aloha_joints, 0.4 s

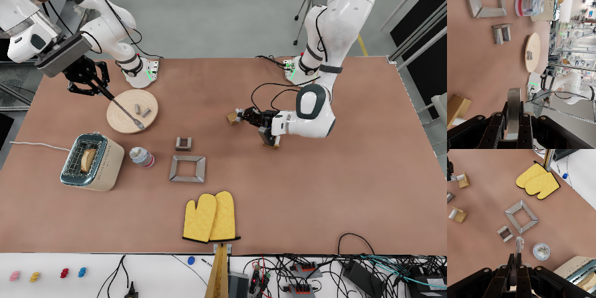R joints 39 -28 -21 -123 4 115 -34, 466 -350 462, 21 30 -93, 80 -60 -2, 8. L joints -47 17 25 -118 -73 101 37, 415 99 249, -40 -81 -44, -9 -44 89, 18. Camera 828 28 931, -35 -1 -94, 0 100 -1
[-0.829, 0.292, 0.435, -2.062, -1.273, 1.761, 0.638, 0.20, 0.688, -0.481, -0.370, -2.152, 0.062, 2.012, -0.591, 0.09]

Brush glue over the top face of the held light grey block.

[-0.912, 0.160, 0.465, -2.175, -1.019, 2.005, 0.525, 0.00, 0.713, -0.206, -0.507, -1.900, 0.157, 1.835, -0.760, 0.00]
